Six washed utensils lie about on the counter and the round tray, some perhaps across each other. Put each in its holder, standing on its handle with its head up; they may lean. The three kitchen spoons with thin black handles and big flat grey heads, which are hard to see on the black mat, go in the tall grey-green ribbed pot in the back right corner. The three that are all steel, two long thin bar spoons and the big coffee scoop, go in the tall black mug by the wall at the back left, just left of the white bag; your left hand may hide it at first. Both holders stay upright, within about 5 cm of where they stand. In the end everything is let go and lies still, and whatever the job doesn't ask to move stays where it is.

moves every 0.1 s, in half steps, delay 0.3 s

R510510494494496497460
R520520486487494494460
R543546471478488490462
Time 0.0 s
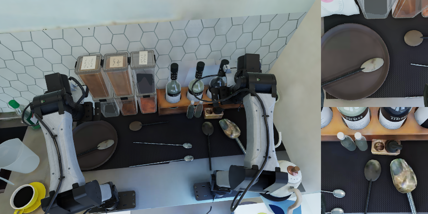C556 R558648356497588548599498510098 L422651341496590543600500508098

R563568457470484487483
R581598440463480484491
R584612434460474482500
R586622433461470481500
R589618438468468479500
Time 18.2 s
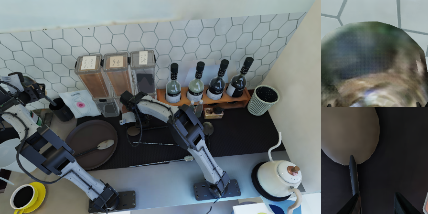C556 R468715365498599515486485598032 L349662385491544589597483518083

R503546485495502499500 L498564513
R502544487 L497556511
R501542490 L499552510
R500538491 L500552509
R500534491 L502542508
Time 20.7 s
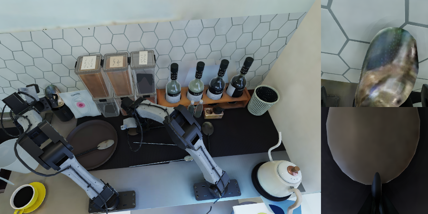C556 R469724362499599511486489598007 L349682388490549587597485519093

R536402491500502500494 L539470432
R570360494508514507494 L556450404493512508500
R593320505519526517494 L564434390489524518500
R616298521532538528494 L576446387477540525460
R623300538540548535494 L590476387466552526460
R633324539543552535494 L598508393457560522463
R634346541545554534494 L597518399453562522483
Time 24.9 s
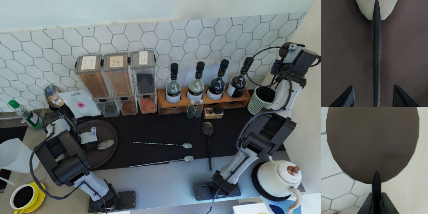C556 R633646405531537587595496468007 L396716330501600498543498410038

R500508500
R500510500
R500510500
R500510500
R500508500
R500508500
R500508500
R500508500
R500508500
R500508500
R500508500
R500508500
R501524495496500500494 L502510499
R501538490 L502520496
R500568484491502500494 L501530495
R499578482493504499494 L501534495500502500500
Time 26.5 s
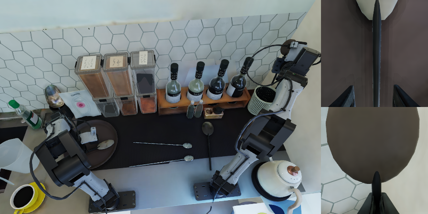C556 R632643405532535588595495468007 L396716330501600498543498410038

R497576483495504496494 L500532500
R501572486499504494494 L498530501
R505568488504504491494 L498530501
R507568492507504489494 L500530500
R509558492509504488494 L501532497
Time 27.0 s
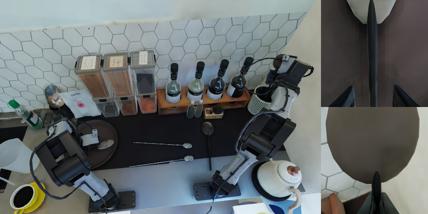C556 R631665401530546583595497468007 L397719329500600500542500409038

R511546499511504487494 L502534496
R513530502511502487494 L502530496
R514528504510502490494 L504524495
R513532502508502493494 L504520495
R510542501 L504518495
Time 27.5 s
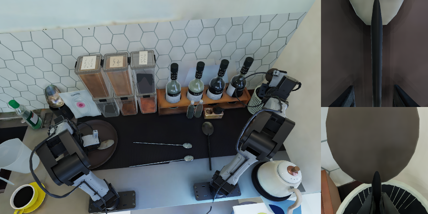C556 R630680398531545583594495467007 L396722330499600501542501409038

R506540503 L503518494495500496500
R505534504 L505518493495500496500
R505526504 L504516495
R505522504 L504512495
R502524503 L504512495
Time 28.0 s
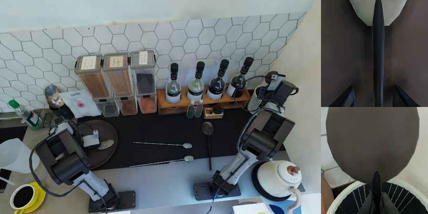C556 R631683397533542585594493467007 L396723330499600500541500409038

R500518500 L504512495
R500508500 L504512495
L504512495
L504512495
L504512495
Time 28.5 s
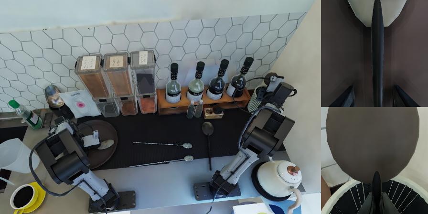C556 R631686398533542585594493467007 L396723330499600500541500409038

L504512495
R500498500497500499530 L504512495496500498461
R500498500499500498530 L504512495496500498461
R500498500500500500522 L502512499499500498483
L502512496497500499493
L502510496497500499493
L502512496497500499493
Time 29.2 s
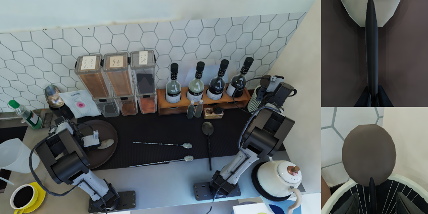C556 R631686398533542585594493467036 L396723329500600500541500409007

R492492486 L502496496
R481484471 L502482496
R455470445498498501500 L511452499498498497493
R434450425 L520424498
R401430411500484504500 L541386507501492486493
R379426408500472512500 L561362514508486477493
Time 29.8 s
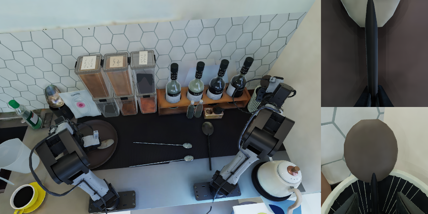C556 R630687396533543584594494467036 L396723329500600499541499409007

R353444409494458522507 L593356514511476459493
R337466411487450530507 L621366507509468444493
R322488415481440536500 L645380505509464431493
R312500416477436541500 L656388508509460423493
R304506419476432543500 L662394513512458420493
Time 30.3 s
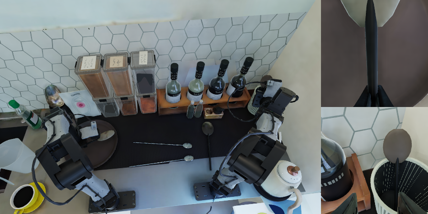C556 R612671380522541588597496477040 L403705333510599503545498411007

R298500420477428545500 L663394520514458420493
R292488425480426546500 L666398525516456419493
R290476426485426546500 L670406523513456419493
R292470425485428546500 L669416526513456419493
R295468423485428546500 L663418536516456419493
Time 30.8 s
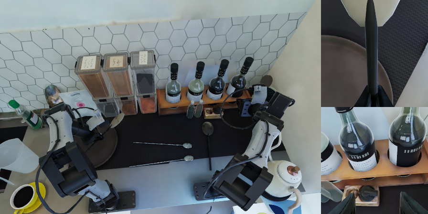C556 R581667367482550584598514512042 L429690336547587515558482421007

R300466428485432543500 L657420544518458423493
R305466429485434543500 L653416553519460425493
R313466434486442540500 L645416560519462432493
R319470437483448539500 L642416567519464436493
R343478451484462532500 L627418566519468448493
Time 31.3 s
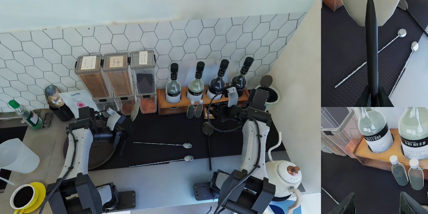C556 R539663356433547558574538555042 L465682336574558534563458435007

R366480466485474527500 L608416568520470459493
R404482486490490519500 L573414567522472469493
R431486496495500512500 L546424561522476478493
R467488503498506508500 L522436547521480484493
R488490502500506504500 L508442534519486489493
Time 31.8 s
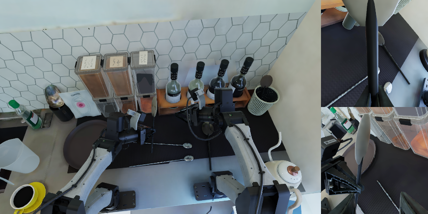C556 R507660347413538531547553570042 L490680340582540541557443441007

R498492501499506503500 L502446524519490489493
R500498496 L502450520518492492493
R501498493 L503450517518494492493
R500498491 L503452514518496492493
R498500492 L502456512517498493493
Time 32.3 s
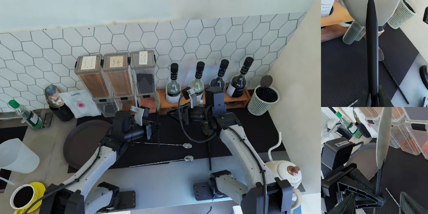C556 R503659348413536533548555568042 L492678345580537547560442445007

R498502492 L502462508513498495493
R497504495 L503472505510500497493
L502480503506500499493
L502488503
L501492502
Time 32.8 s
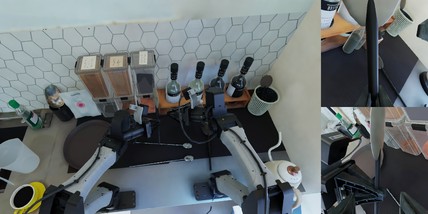C556 R503658347413535533548555568042 L492674346580532551559444442007

hold
hold
hold
hold
hold
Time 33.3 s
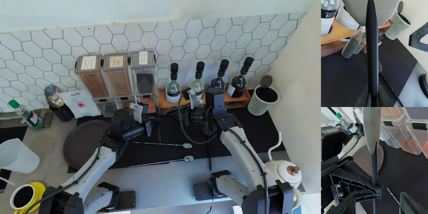C556 R503658347413535533548555568042 L493672347580530552559445441007

hold
L499504498
L499504498
hold
R483508510
R466514517
R442524531500500500492
R430532547500502500492
R434528549501504502495
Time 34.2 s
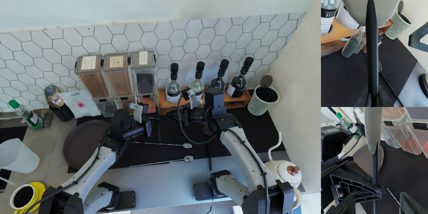C556 R501659347412535532547555569042 L493672346580531552559444442007

R444520548504508502500
R468504537505508501500
R485496527505508501500
R496494521504506502465
R498494517504504502465
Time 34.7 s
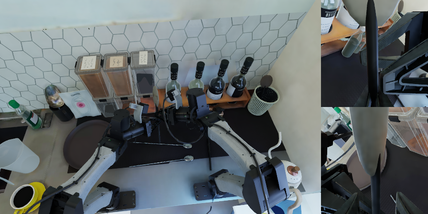C556 R488665351412537530546556569035 L493672346580531552559445441007

R498496513501502502486
R499498514503504501494
R499498514503504501494
R501498513503504501494
R501498511
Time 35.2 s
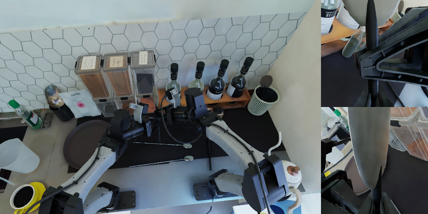C556 R488665352412536531546556569007 L492672347580531552560445442007

R501498511 L502500496
R502498508 L504500495
R502498508 L504500495
R502498508 L504500495
R501498506 L504500495
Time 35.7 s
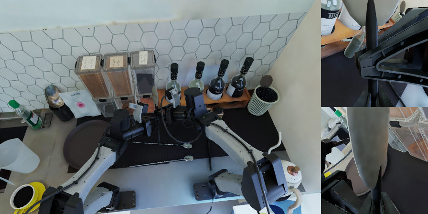C556 R487665353411535530546556569008 L492672347579531553561446442007

R501498506 L504500495
R501498506 L504500495
R501498506 L504500495499504498529
R501498506 L504500495499504498529
L502500496499502498522
R497498486497492502494 L496502505
R496496484497490502494 L497502506
R496498484497492502494 L497502506
R513492490496492500494 L489494497
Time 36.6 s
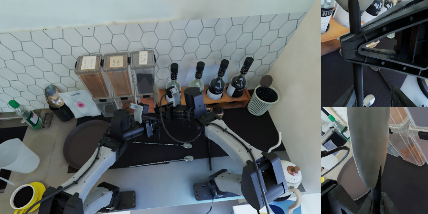C556 R488665356414536536550553568008 L493672346581531550558444441035

R530486497496494500494 L481488488
R564476512498502497494 L470480468501504511500
R589468518501510493494 L464480454500512521500
R618460525505522485494 L471494452497522536500
R636454524507532480494 L483508450496532549500
R648456526507542473494 L500536452493542560500
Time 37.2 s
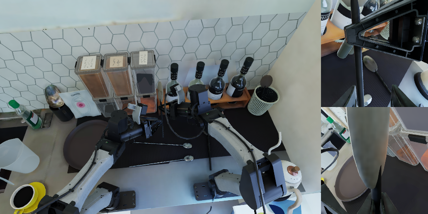C556 R497663360416537539554554565008 L491667342581530550557447438035

R652464528506550467494 L506562455492544567500
R657476533504558463494 L513580458491548569500
R660482535503564461494 L513586463493548573500
R667484538505568460494 L510586473496546574500
R671480541507572459494 L509586479500546573500
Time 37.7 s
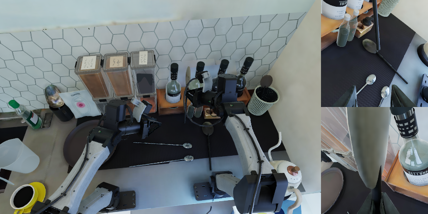C556 R526651370438543566579538548008 L493665336579552532553465423035

R674478546507572459494 L507590484500546573500
R677480551508572461494 L506592490501546575500
R681482555507568464494 L507598496503546574500
R684478556510566465494 L504602500503546574500
R684470556512558465494 L502610503503546574500
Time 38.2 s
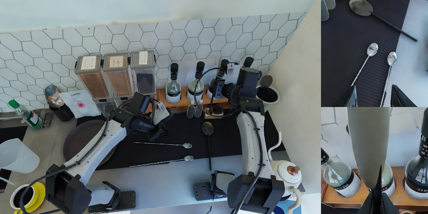C556 R559647380484548587598516509008 L501677334560579510537484408035

R681462555513552467494 L499614510503546574500
R679462555512540472494 L494622513502544572500
R674462555511528480494 L488628516502542568500
R670470555508516486494 L478618515500534557500
R662478555506506490494 L472604516500528548500
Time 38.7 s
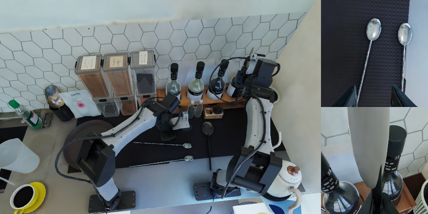C556 R594646391525545586596498473008 L509696336528596500511497401035

R634490550505498493494 L468576513502518536500
R609500546502492496494 L473556513501514527500
R570510534502490499494 L475534505500510521500
R547512526502490499494 L476524498497508518500
R519514512500492500494 L475518493496506516500
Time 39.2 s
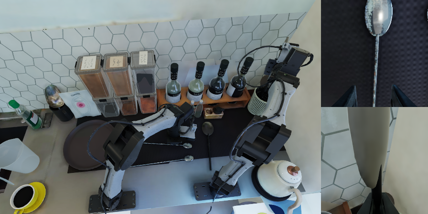C556 R628644401537540584592494462008 L510714340506600500496501400035

R505504509500494500494 L476516491495504515500
R499498507 L476516491495504515500
R500494504 L475516489493504516500
R500498504 L477514488492502514500
R500502504 L480510489494502510500
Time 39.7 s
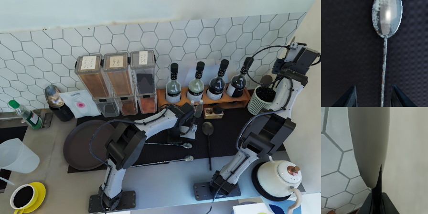C556 R634646404535540585593494465008 L510715341505600502494502400035

R500502504 L486504492497500506500
R501504502 L494500497
R500506500 L496500498
hold
hold
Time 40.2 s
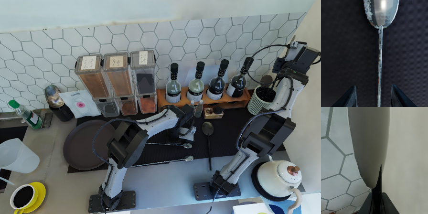C556 R634645405534539586594493466008 L507717340499600500492499400035

hold
R501520497 L500510496
R501540495 L502518492499502498500
R500578491 L501530490
R498600488 L501536490
R497598486 L503534494
R498576488511500491494 L505532497
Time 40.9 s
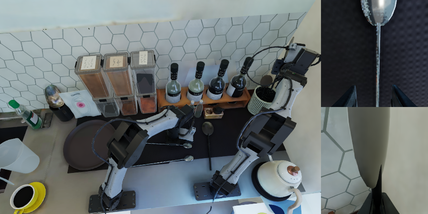C556 R634652405533542585594494466008 L507718339498600499492499400035

R500554491516500488494 L505530497
R502546492515500487494 L504528495
R502530496515498487494 L502528496
R503526498513498490494 L502528496
R502528499509498492494 L502522496
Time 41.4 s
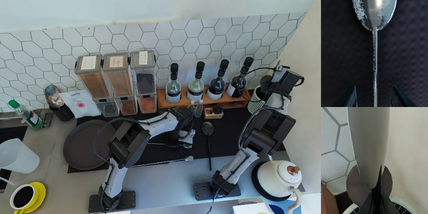C556 R633677401532546583594496466008 L507722339498600499492499400035

R501536497506500494494 L501518495
R498532497 L500520496
R498520497 L501518495
R499510498 L499518494
R499506498 L499520494
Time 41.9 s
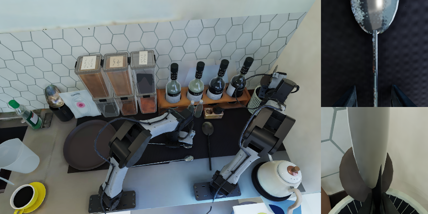C556 R633683401533541585594494466008 L507724339498600500492499400035

R498510497 L500518496
R498512497 L499518494
R498510497 L499518494
R498508497 L499518494
R499504498 L499518494
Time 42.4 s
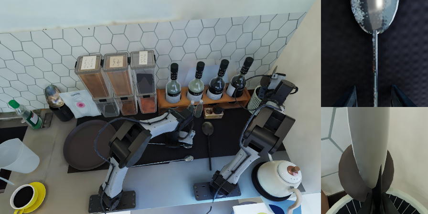C556 R633684401534539586594493466008 L507724339498600500492499400035

L499520494
L499520494
L499518494
R500502500501500502530 L499518494498500501465
R500502500500500500530 L499518494498500501465
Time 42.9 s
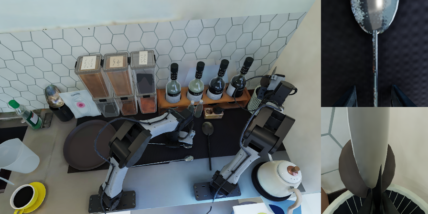C556 R633685400533539586594493466008 L507724339498600500492499400035

R500502500500500500522 L499518494498500501484
R499504498 L498514492
R499504498 L498514492
R499504498 L498514492
R495498487 L496496489
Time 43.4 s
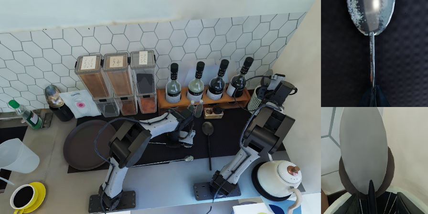C556 R633684401534539586594493466036 L507724339499600500492500400004

R490494474 L496476484
R477482451 L481438479499498498497
R466456436 L468400472501496497497
R444448414496498500500 L441356478512484489497
R428442405491496500500 L419332487523472480497
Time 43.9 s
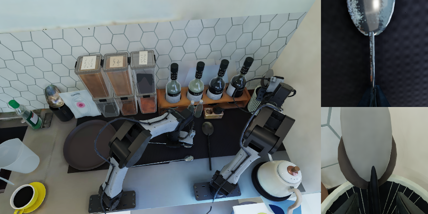C556 R632687398533541585594494466036 L507723338498600499491499400004

R409446400479492503500 L391334495532456475497
R395462396467490507500 L376348509535446473497
R383490396454490512500 L368366518539440471497
R372520393444490518500 L366378523542438469497
R360546396432490523500 L362386528546436467497
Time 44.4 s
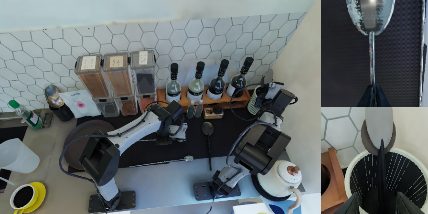C556 R620677380533546583594492467036 L492694336510598515508514401004

R358558392424490525500 L362386533549436465497
R359562394421490522500 L363390542552436461497
R364552395421490520500 L364392548555438459497
R368550398422492517500 L367394553559440457497
R372554400422494517500 L370394558563444457497
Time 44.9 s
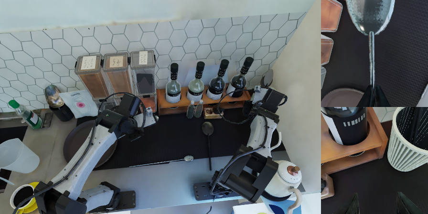C556 R598681366521571567597493477036 L465674339515589543547532418004

R380566407422498517500 L371392564566446458497
R388580417424500516500 L368388568568446459497
R405592430431502512500 L366386572572448461497
R420592444441504510500 L363384574573448463497
R445588460459506505500 L356388578574448465497
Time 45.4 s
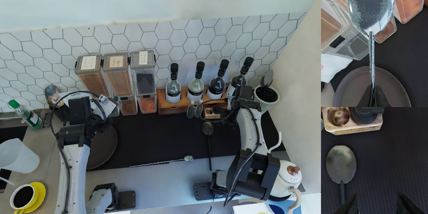C556 R570693353505595530600497492036 L433659347504569572585535461004

R464582470473506501500 L350386581573448467497
R479560484487506501500 L345388579574446472497
R490542499496504500500 L341384577573446474497
R494520501 L333378575573446479497
R495508496 L325368572572446484497
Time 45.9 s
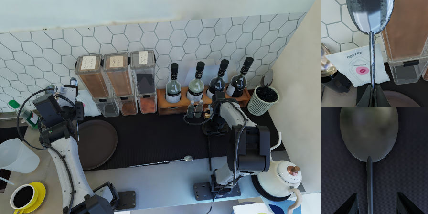C556 R556714346500600499600500494036 L400649361482544588598515513004

R496500489 L325366572565454493497
R496498484495500499500 L328374570556464498497
R495498482493500499500 L347394562544478505497
R495498480493500499500 L368412555535486510497
R496496481493500499500 L408430541528494512497
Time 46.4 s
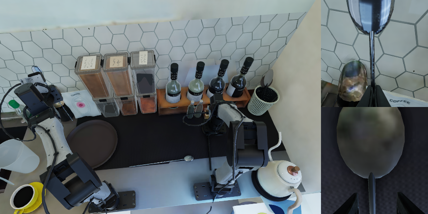C556 R556716349500600503600500493036 L372644376462530588591494542004

R497496483493500499500 L438440533523498512497
R500496488 L469438518521500513497
R501496495 L483432507520500514497
L490428499521500516497
R502496503 L490426499521500516497
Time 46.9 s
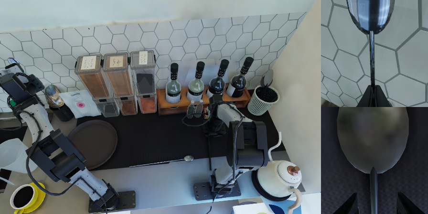C556 R556717347500600499600500493036 L349643387455524586586487549004

R502496503 L489430497520500514497
R501496506 L491432496520500514497
R501496506 L492438498517500513497
R500496504 L495454499513500511497
R500496504 L499468498508500507497
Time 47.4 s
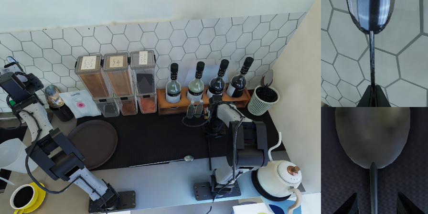C556 R556717346500600498600500493036 L349640387455521587587488548004

R500496504 L502482499
R500496504 L501492497
R500496504 L501496497
R500498504
R500498504
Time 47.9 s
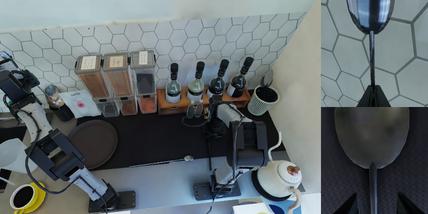C556 R556717346500600498600500493036 L348634387454513588587489548004

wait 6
R497510499 L502516496
R495520499 L504534495
R495530499 L506568494
R493540492 L505598493
R496544489 L504616495
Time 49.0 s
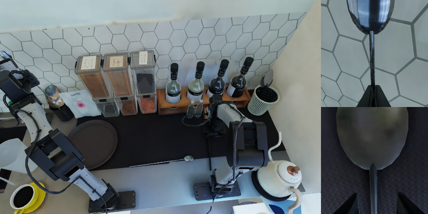C556 R556716347500600500600500493036 L348634387454513588587489548004

R496542489 L501616497
R499540489494502501500 L500604500505500504497
R498538488494502501500 L497598502506500506497
R497538486493500499500 L494592506
R498538485493500499500 L494590506
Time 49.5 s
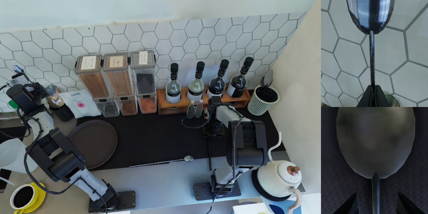C556 R555720348500600502600500493036 L350654385454515587587488548004

R498534485491500500500 L496578505
R498528485491500500500 L498572504
R498524485491500500500 L499560503
R498522485493500499500 L501556502
R499522482493500499500 L501550502495500496497
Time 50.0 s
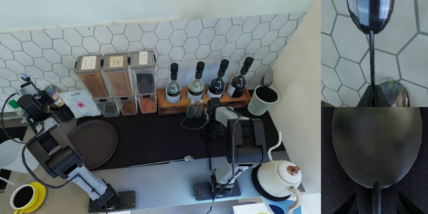C556 R555722348500600502600500493036 L349663386453512588587489548004

R499520482491500500500 L500548500495500496497
R497518483491502500500 L500548500494500494497
R499512489 L501550502494500494497
R500510491 L500548500494500494497
R500508491 L500534500495500496497
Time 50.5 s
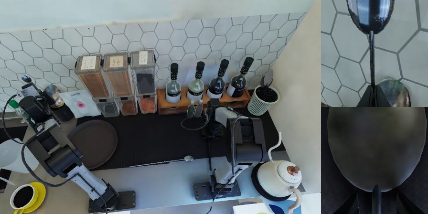C556 R555724348500600501600500493036 L349664386453510588587489548004

R500508491 L502514499
R500510491
R500508491 L500492500
R500508491 L500494500
R500510491 L500496500
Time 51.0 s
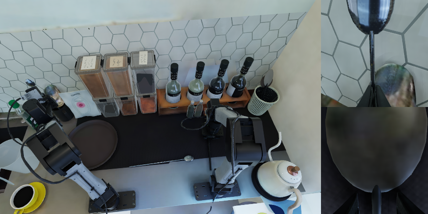C556 R555724348500600501600500493036 L349671386454514588587488548004

R500510491 L500496500
R500508491
R500508491 L500496500
R500510491
R500510491 L500496500
R500508491
R500508491
R500508491
R500510491
R500508491
R500508491
R500510491
R500510491496500500464 L500496500500500500525
R500508491496500500464 L500496500500500500525
R501510490496500500485 L500496500500500500518
R497508490497500502494
R497508490497500502494
